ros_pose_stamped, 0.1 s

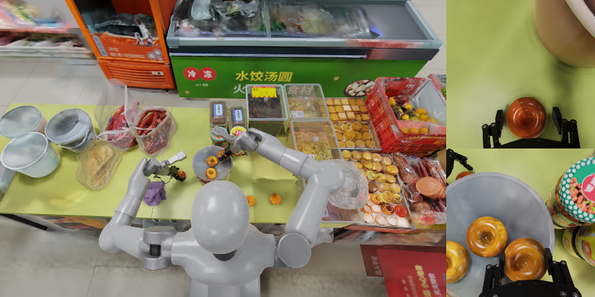R 500 22 212, 25 43 -87, 87 -50 0, 53. L 459 277 36, 30 -40 -87, -80 -60 1, 70. Camera -121 -10 1284, 52 3 -85, 4 -100 -1
right_pose: {position: {x: 0.5001, y: 0.0225, z: 0.2119}, orientation: {x: -0.837, y: -0.482, z: -0.224, w: 0.130}}
right_gripper: {position: 0.0526}
left_pose: {position: {x: 0.4593, y: 0.2770, z: 0.0356}, orientation: {x: 0.865, y: -0.429, z: 0.230, w: 0.118}}
left_gripper: {position: 0.0695}

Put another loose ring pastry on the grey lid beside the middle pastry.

right_pose: {position: {x: 0.5014, y: 0.0224, z: 0.2000}, orientation: {x: -0.837, y: -0.482, z: -0.224, w: 0.128}}
right_gripper: {position: 0.0116}
left_pose: {position: {x: 0.4594, y: 0.2784, z: 0.0240}, orientation: {x: 0.866, y: -0.428, z: 0.230, w: 0.118}}
left_gripper: {position: 0.0704}
